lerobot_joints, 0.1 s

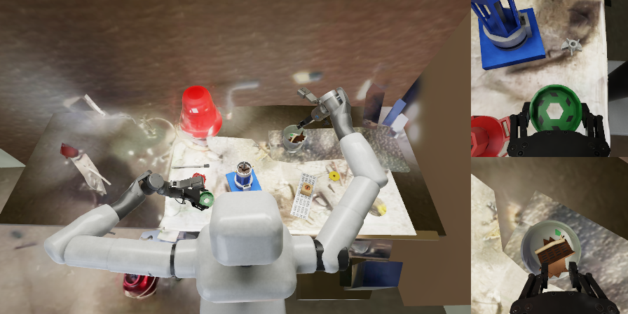R joints 95 39 -91 -50 47 64 48, 622 -306 181, 32 19 -93, 51 -86 0, 29. L joints -95 82 118 -119 -47 10 -47, 295 153 90, 3 -71 -70, -100 -4 0, 70. Camera -124 25 1135, 52 -1 -86, -3 -100 -1
{"right_j1.pos": 95.4, "right_j2.pos": 38.9, "right_j3.pos": -91.2, "right_j4.pos": -50.3, "right_j5.pos": 47.2, "right_j6.pos": 64.1, "right_j7.pos": 48.4, "right_grip.pos": 40, "left_j1.pos": -95.4, "left_j2.pos": 82.5, "left_j3.pos": 117.9, "left_j4.pos": -119.2, "left_j5.pos": -46.6, "left_j6.pos": 10.4, "left_j7.pos": -47.0, "left_grip.pos": 96}

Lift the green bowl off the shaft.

{"right_j1.pos": 95.4, "right_j2.pos": 38.9, "right_j3.pos": -91.2, "right_j4.pos": -50.3, "right_j5.pos": 47.2, "right_j6.pos": 64.1, "right_j7.pos": 48.4, "right_grip.pos": 41, "left_j1.pos": -92.6, "left_j2.pos": 82.0, "left_j3.pos": 120.1, "left_j4.pos": -117.9, "left_j5.pos": -45.0, "left_j6.pos": 7.4, "left_j7.pos": -44.3, "left_grip.pos": 39}
